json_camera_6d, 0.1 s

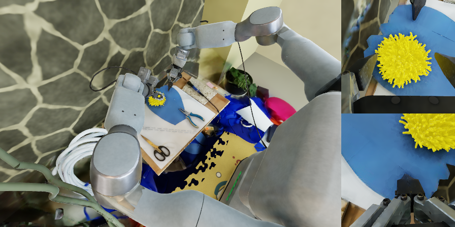R -12 -141 958, -32 80 50, -94 -33 -7, 0. L -76 -102 876, 25 -1 97, 90 38 -23, 83. Camera 763, 0 -51 -86
{"right": {"position": [-0.012, -0.141, 0.958], "rotation": [-0.107, 0.498, -0.860, -0.943, -0.326, -0.072], "gripper": 0.000}, "left": {"position": [-0.076, -0.102, 0.876], "rotation": [0.363, -0.926, -0.102, 0.897, 0.377, -0.231], "gripper": 0.083}}

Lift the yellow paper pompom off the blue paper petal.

{"right": {"position": [-0.012, -0.141, 0.958], "rotation": [-0.107, 0.498, -0.860, -0.943, -0.326, -0.071], "gripper": 0.000}, "left": {"position": [-0.076, -0.094, 0.890], "rotation": [0.364, -0.926, -0.102, 0.897, 0.378, -0.230], "gripper": 0.084}}
